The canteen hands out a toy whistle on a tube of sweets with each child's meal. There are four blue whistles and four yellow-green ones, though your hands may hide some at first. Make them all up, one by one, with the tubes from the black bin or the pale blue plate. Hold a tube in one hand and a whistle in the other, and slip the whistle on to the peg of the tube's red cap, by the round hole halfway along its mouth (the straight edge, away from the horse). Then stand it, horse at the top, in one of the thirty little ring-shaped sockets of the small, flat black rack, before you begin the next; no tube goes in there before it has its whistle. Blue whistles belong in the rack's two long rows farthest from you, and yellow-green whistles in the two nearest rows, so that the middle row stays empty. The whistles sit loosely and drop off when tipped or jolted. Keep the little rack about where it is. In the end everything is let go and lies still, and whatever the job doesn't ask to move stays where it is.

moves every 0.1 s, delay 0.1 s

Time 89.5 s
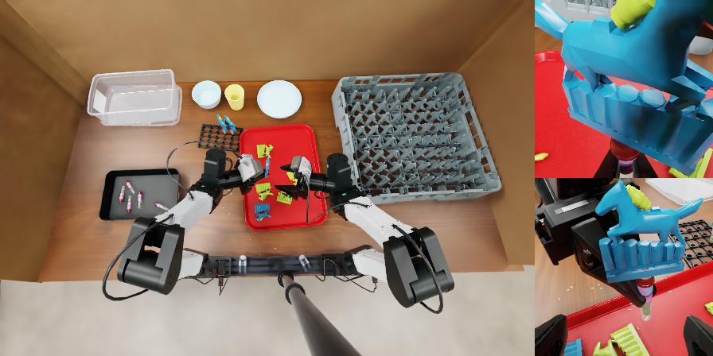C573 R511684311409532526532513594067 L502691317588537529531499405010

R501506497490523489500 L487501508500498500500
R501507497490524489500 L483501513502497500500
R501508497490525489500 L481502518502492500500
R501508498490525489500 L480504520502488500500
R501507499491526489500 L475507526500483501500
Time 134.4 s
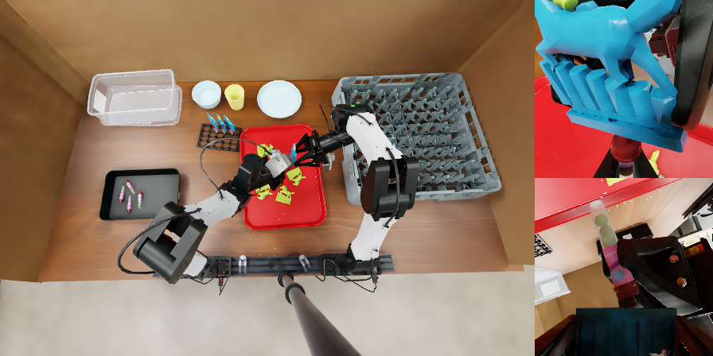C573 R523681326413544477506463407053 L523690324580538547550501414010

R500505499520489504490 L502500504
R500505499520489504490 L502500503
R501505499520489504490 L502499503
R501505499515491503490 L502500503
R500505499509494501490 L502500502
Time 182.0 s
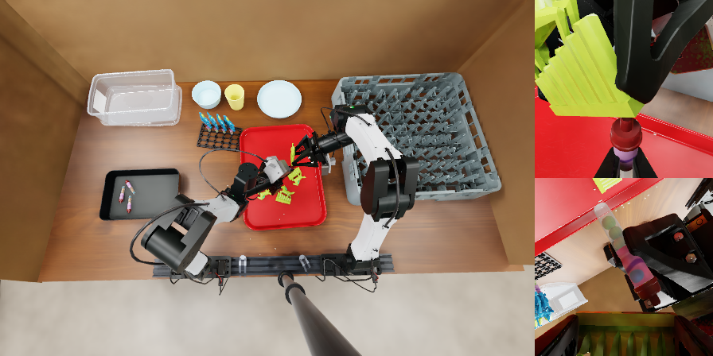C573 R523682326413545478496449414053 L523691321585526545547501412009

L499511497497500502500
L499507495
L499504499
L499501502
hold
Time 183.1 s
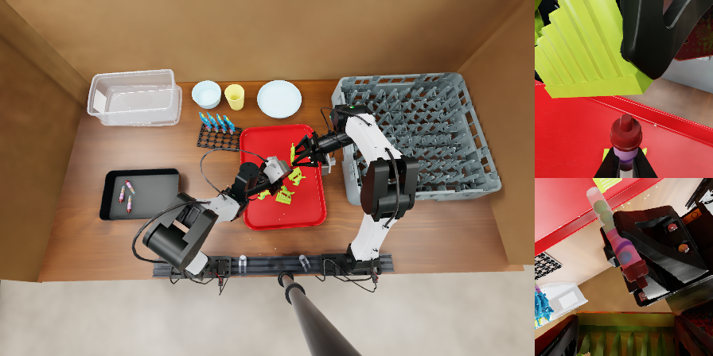C573 R523682326413545478496449414053 L523694321584530545547499412009

L501495501
L500496500
hold
hold
hold
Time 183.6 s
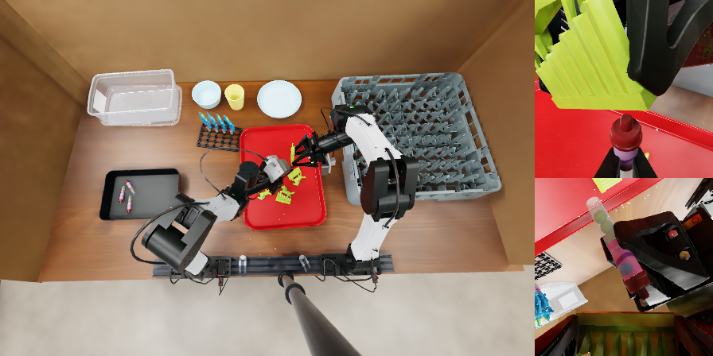C573 R523682326413545478496449414053 L523692321584529545547499412009

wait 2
L500499501500499500500
L499498503500498500500
L499497505
L499497508500496500500
L499497509500496500500
L499498510500495500500
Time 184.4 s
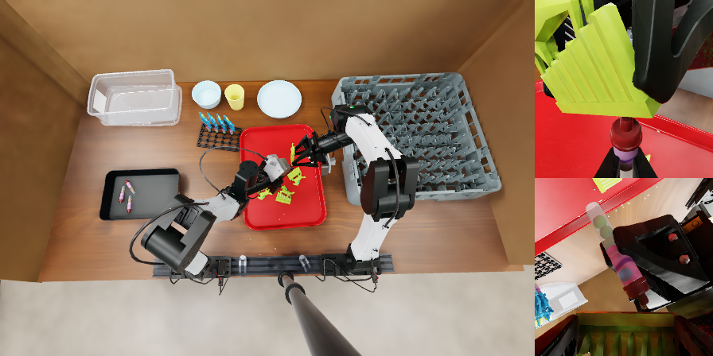C573 R523682326413545478496449414053 L523692322584529545548499412009

L499499510500495500500
L499500510499495500500
L499500510499495500500
L499500511499495500500
L499500511499495500500
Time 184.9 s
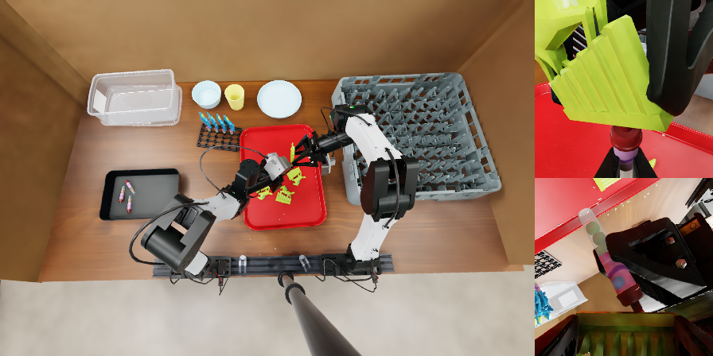C573 R523682326413544478496450414053 L523691323583529547549500413009

R501502500 L499500511499495499500
R501502500505497501490 L499499510500495499500
R501502500511494502490 L500499510500495499500
R501502500516491504490 L500499509500496499500
R501503500519489504490 L500498508500496499500
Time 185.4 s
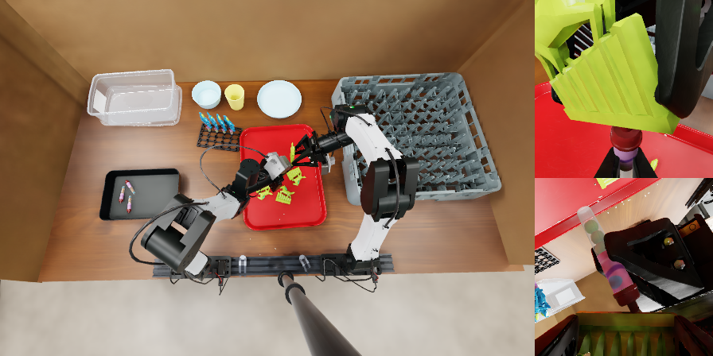C573 R523682326413544478499453412053 L523691324583529548550500413009

R501503500521489504490 L500498507499497499500
R502503500521489504490 L501498506
R502504500521488504490 L501497505
R502504500522488504490 L501496505
R502504500522488504490 L502496504
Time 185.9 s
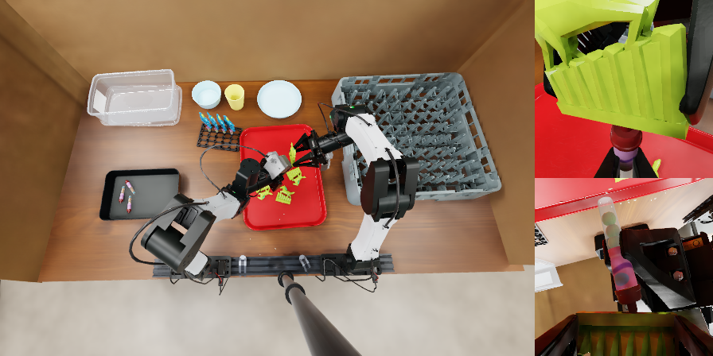C573 R523681326413543478512475404053 L523691324582530549551500414009

R502504500522488504490 L502495503500499499500
R502504500516491503490 L502496503
R502504500511494501490 L502496502
R501504500506496500490 L502495502
R502504500504497500490 L502496502
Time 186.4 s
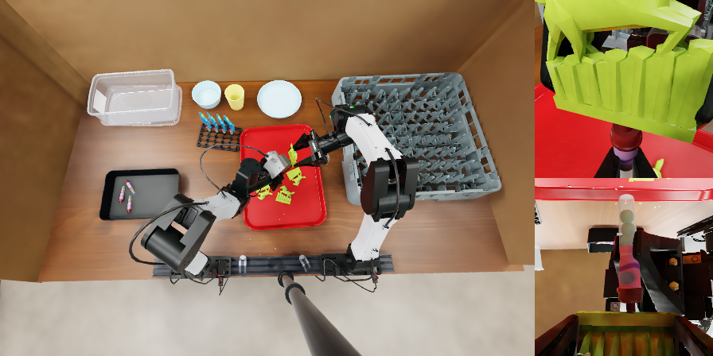C573 R523681326413543478522494403053 L523691325581530550552500415009

R502504500503498499490 L502496502
R502504500502498499490 L502496502
R502504500 L502496501
R502504500 L502496501
R501504501 L501497501
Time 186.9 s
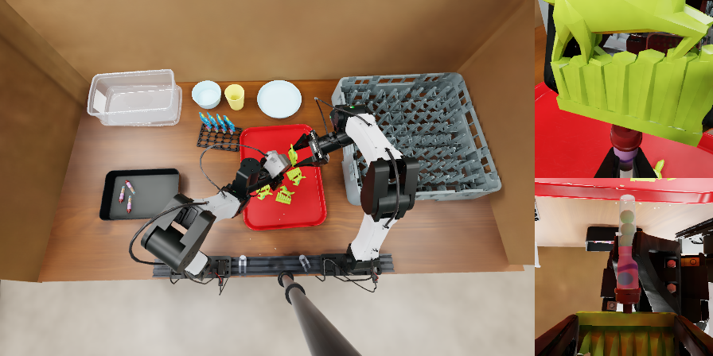C573 R523681326413544477524497403053 L523691325581530550553499415009

R500502501
R500502501
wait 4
R500502501
R500502501
R500502501
R500502500
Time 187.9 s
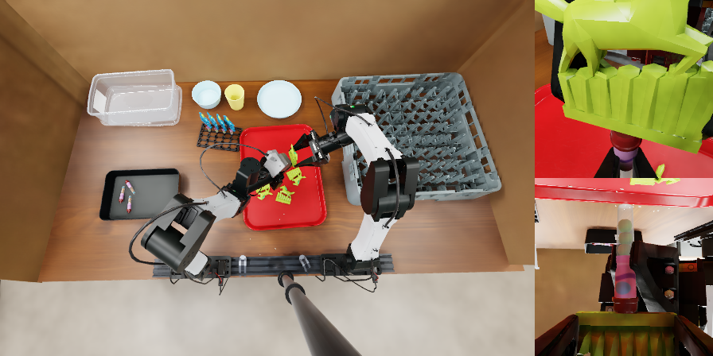C573 R523682326413544477524497403053 L523690326581529550553499415009

R500502500
R500502500500500500515
R500502500500500500515
R500502500500500500511
R499497500 L499505498
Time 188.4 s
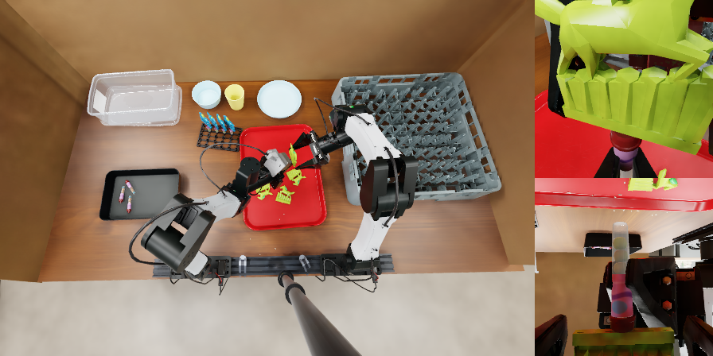C573 R523683326414545476524496403067 L523689326582528551553500415009

R498495500 L499505498
R498495500 L499504498
R506494502 L499504498
R513493503 L499504498
R522493507503499501500 L499503499
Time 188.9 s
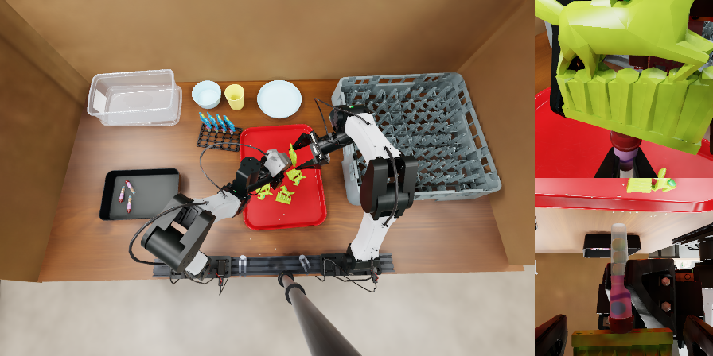C573 R523683325414545475525495403067 L523689326582528550553500415009

R530496513507498500500 L499503499
R527502511513493497520 L499502499
R520506508519488495520 L499502499
R513507504522485493510 L499502499
R512508503522484491500
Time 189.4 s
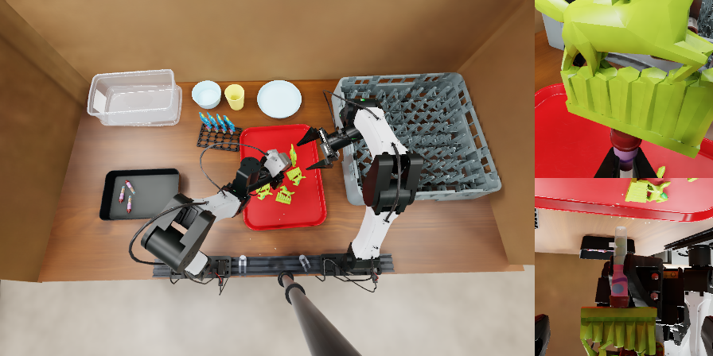C573 R531682327417549475531502405087 L523690326582529550553500415009

R511509502522483490500 L496502499
R510508502523483490500 L492503499
R507507500523482490500 L484504500500499500500
R505505499524482490500 L478505502500498500500
R505503497524482490500 L472506504500496500500
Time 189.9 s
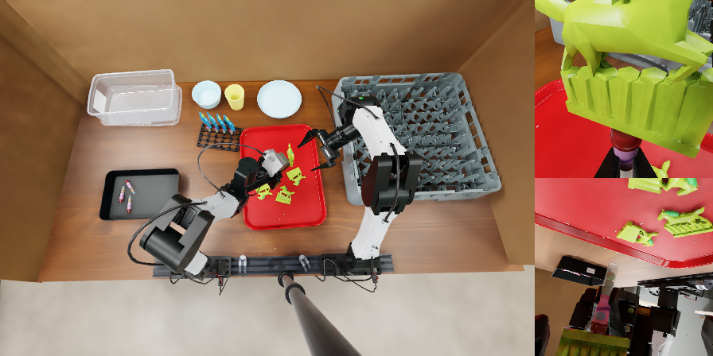C573 R534688328428564473549519415087 L520691327580530552555499416009

R505501495523482490500 L470506505501494500500
R505503493521483490500 L465508506501492500500
R505505493521483490500 L462509508500491500500
R505502492516487492500 L470508506500493500500
R504502493515487492500 L471507508500493500500
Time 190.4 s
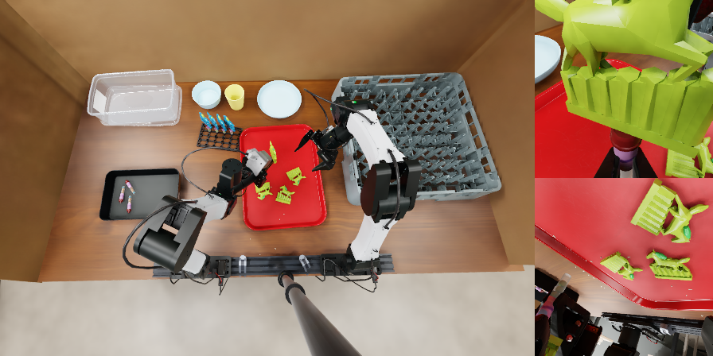C573 R534691328440577478566532432087 L507693330573530561564499423009

R504503494517487492500 L468508509500493500500
R503502494514488493500 L472509508500494501500
R503501493514488492500 L471512507500494501500
R503503495517487492500 L470515508499494501500
R503501495515489493500 L474517506498496501500
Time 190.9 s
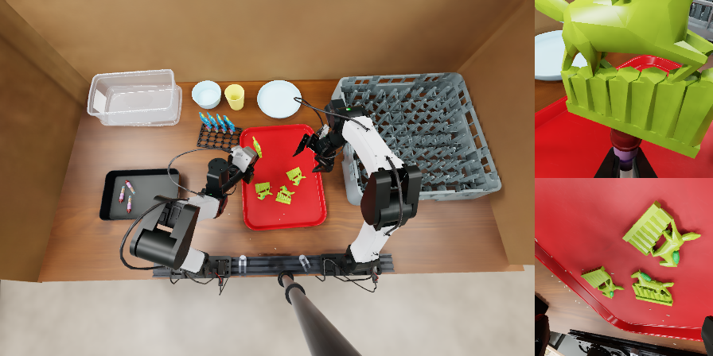C573 R533695327450585484579537450087 L493694337564528572575500433009

R503501494515488492500 L473521506497496501500
R503503495516487492500 L471521507497495501500
R503502495514489492500 L476520505497496501500
R503502494514488492500 L475521507497495501500
R503503496516488491500 L472522509497494501500
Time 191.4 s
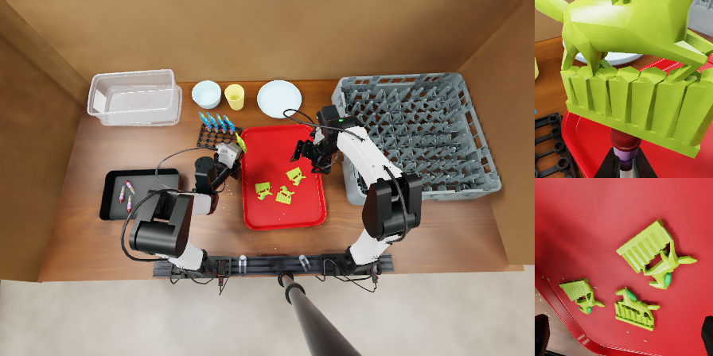C573 R532698325459591493587537469087 L480697342555529579582500443009

R504502496514489492500 L475521508497495501500
R504502495515489492500 L476520512498493501500
R504503497516488492500 L476517516499491501500
R504502496514489492500 L477517517499491501500
R503502496515488491500 L480515519499492501500
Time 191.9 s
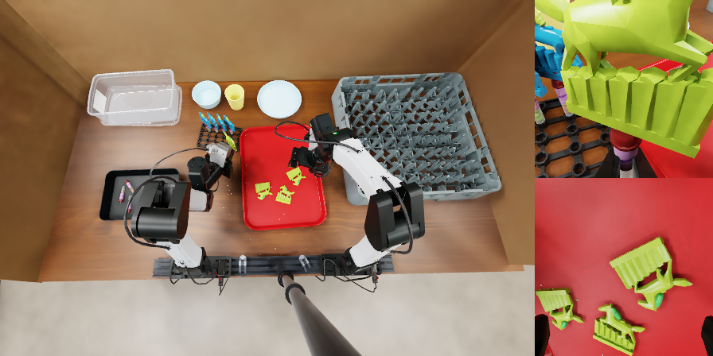C573 R531702325466594504593534488087 L470704346546531583588499452009

R503504497517487491500 L484514519500493500500
R504501496514490492500 L489511515500495500500
R505502497514489491500 L492509509499497500500
R505503499517488490500 L495506505
R504504498520485489500 L496506504
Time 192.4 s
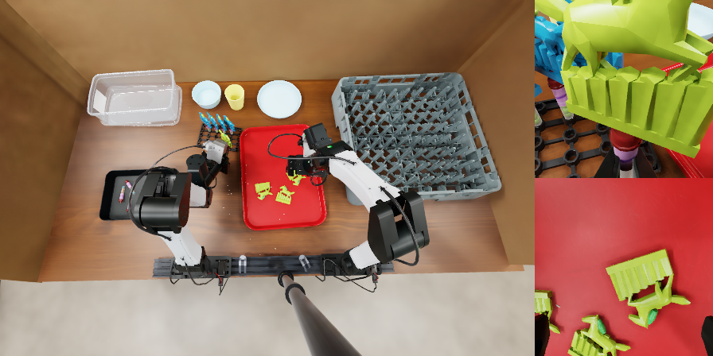C573 R530705324471594516596528507087 L466707351540531586591501458009

R504504496519485489500 L497506504
R506501498514489491500 L497506504
R507501499515489490500 L498505503
R506501500518488490500 L499503501
R506499498514490491500
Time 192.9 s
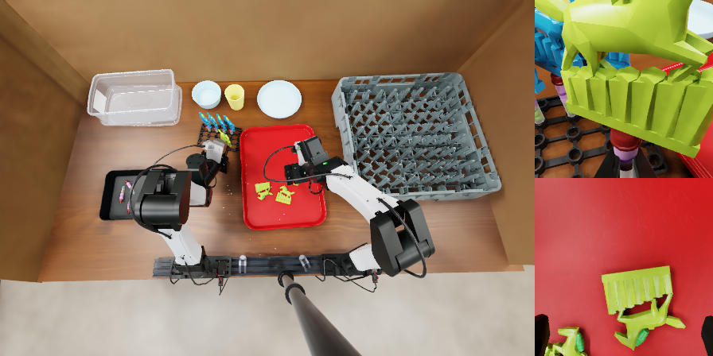C573 R529708323476592531595516528087 L465708351539532586591500458009

R507500498512491491500
R506501501513491492500
R505501500511493493500
R506499499507495494500
R506495500505498496500
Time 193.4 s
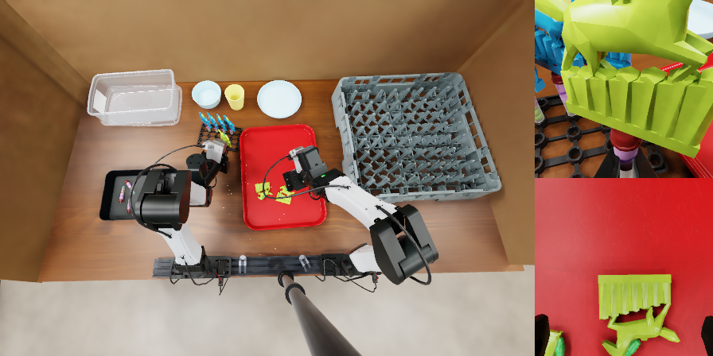C573 R529711323478589540592504540087 L465708351539532586591500459009

R505494501504499497500
R504494501504500498500
R504494501504500498500
R503495501503500499500
R502497500
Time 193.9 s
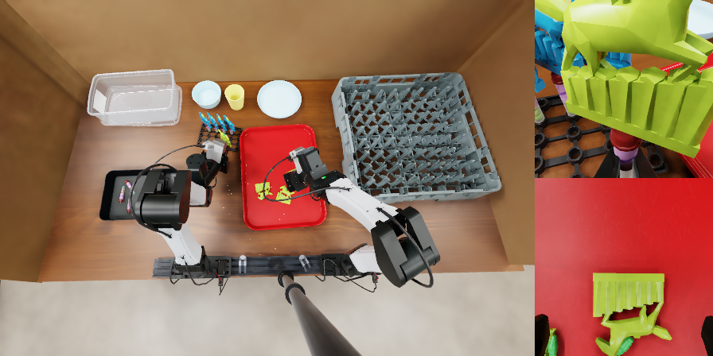C573 R530710323480588543591501541087 L465708351539532586591500459009

hold
hold
hold
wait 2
L500502504501501502500
L500505508502502505500
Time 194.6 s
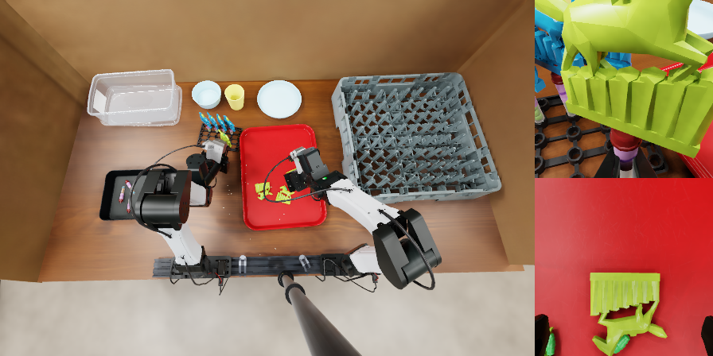C573 R530710323480588544591500541087 L465708352539532586591500459009

L500506508502502504500
L500506506502501504500
L500505503501501503500
L500505501
L501504500
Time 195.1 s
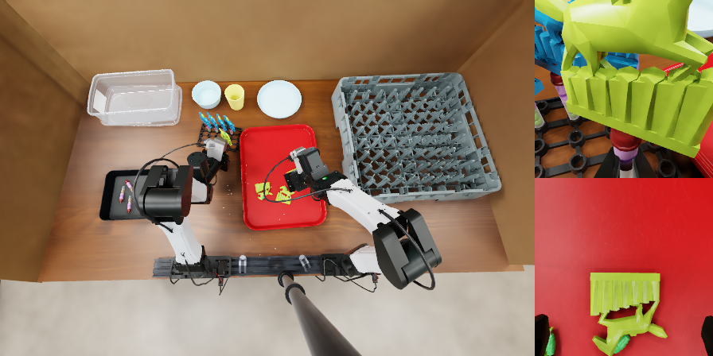C573 R530710323480588544591500541087 L465711354539532586591502458009

L501505500
L500505500
L500505501
L501504501
L500505500
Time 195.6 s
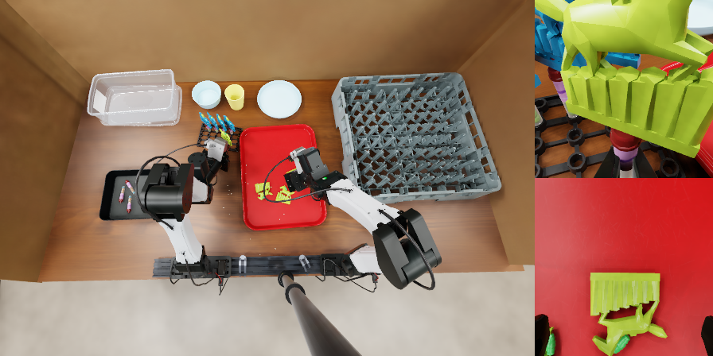C573 R530710323480588544591500541087 L465712355539532587591502458009

L500505500
L500504501501501501500
L500504500501501500500
L500504499500501499500
L501503498
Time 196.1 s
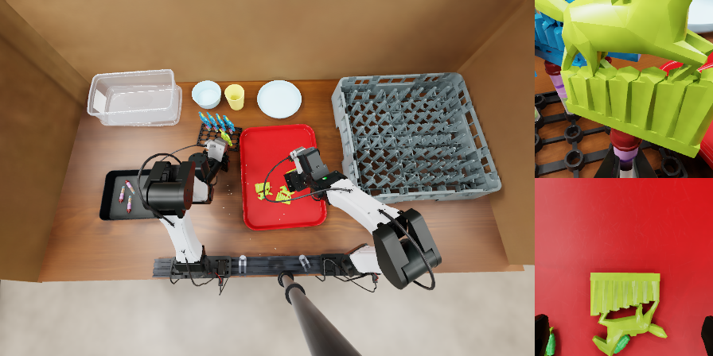C573 R530710323480588544591500541087 L465713355539531587591502459009

L501502498
L502502498
L502502498
L502502498
L502502498
L502502498
L502502498
L502502498
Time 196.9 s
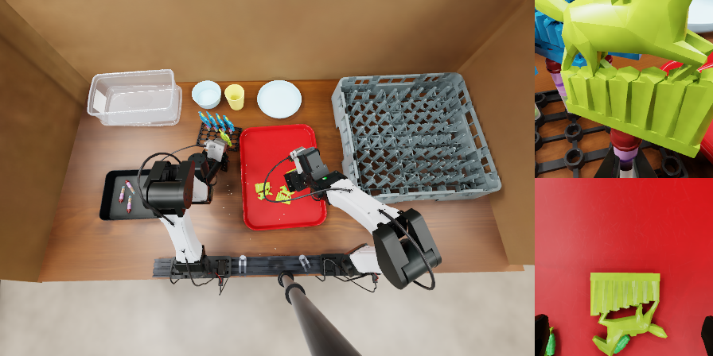C573 R530710323480588544591500541087 L464714355539531587591502458009

L502501499
L502502499
L501501499
L501501499
L501501499
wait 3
L501501499500500500515
L501501499500500500515
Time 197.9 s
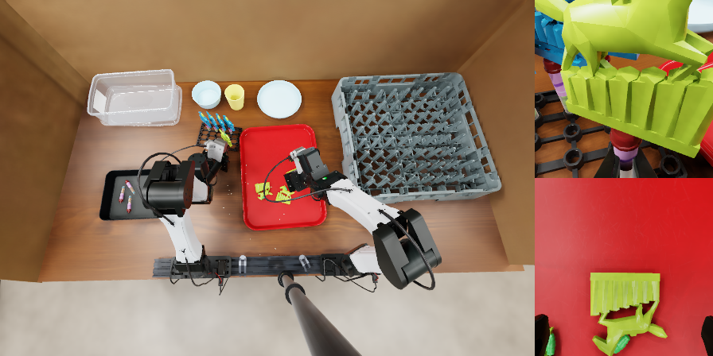C573 R530710323480588544591500541087 L465714355540531587591502458009

L500501499500500500509
hold
hold
hold
L497498493
L493497486
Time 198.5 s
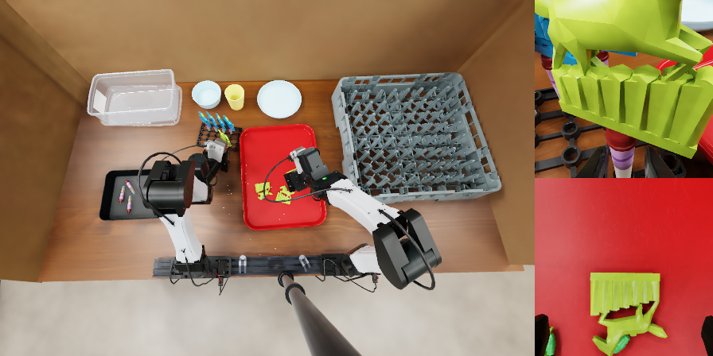C573 R530710323480588544591500541087 L465714355540531586591501458023

L488492476
L482484471
L479473470504500500507
L478469470505500501507
L478471469504501501500
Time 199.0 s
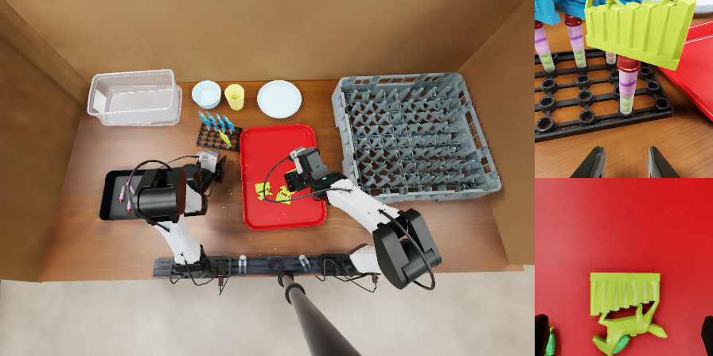C573 R530710323480588544591500541087 L458714343538534586592497460028

L485479477504502501500
L488481482500498497500
L488484482495494493500
L483481482492489489500
L480479484492486487500
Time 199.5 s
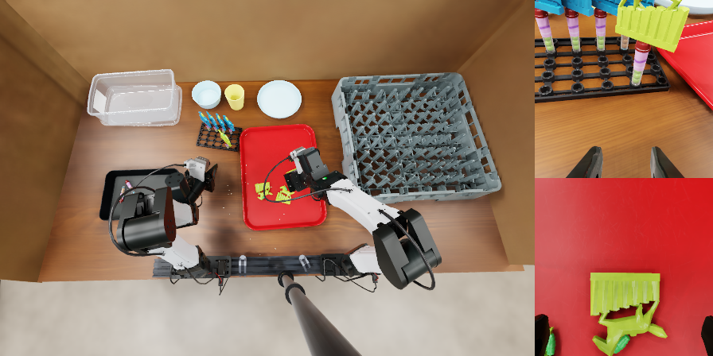C573 R530710323480588544591500541087 L451709333536539585593490465030

L479480485492484486500
L478481485492483485500
L476483486491481485500
L475484486491481486500
L473484488492480486500
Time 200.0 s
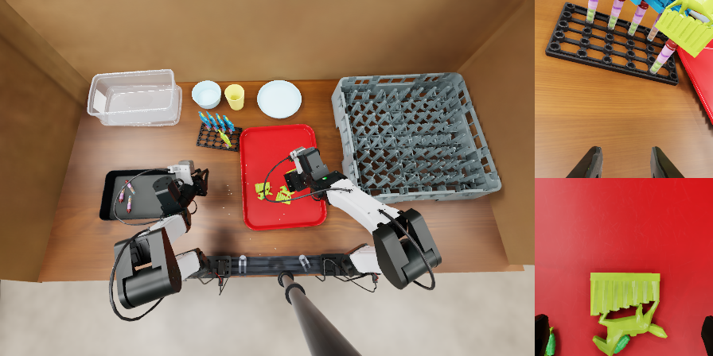C573 R530710323480588544591500541087 L444705325529548583593466488030

L471481491493480487500
L470479494494479487500
L469475497496479488500
L469475497496479489500
L469477496495479489500
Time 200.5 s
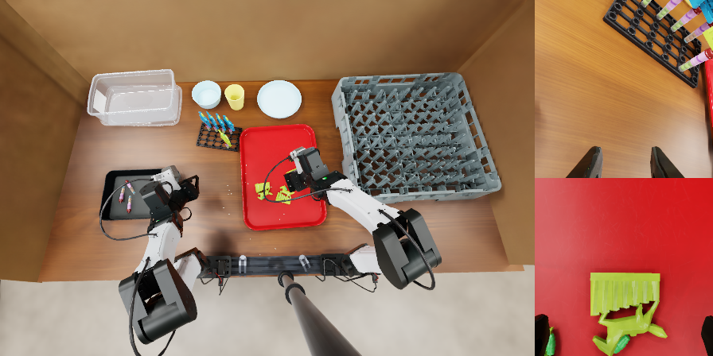C573 R530710323480588544591500541087 L436703318520558579583447518030

L469477496495479489500
L468477496496479489500
L468478496496479490500
L469479496496478490500
L469479496496478490500
